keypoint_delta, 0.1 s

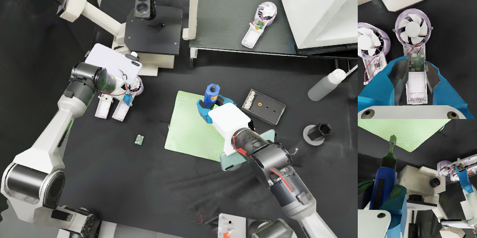R 86 681 289, -32 70 64, -88 2 -47, 31. L -181 832 371, 12 95 27, 91 0 -41, 18. Camera 881, 0 94 33, 100 0 0

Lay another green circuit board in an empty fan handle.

R500500500472501485528499515 L501506503483499508515499493
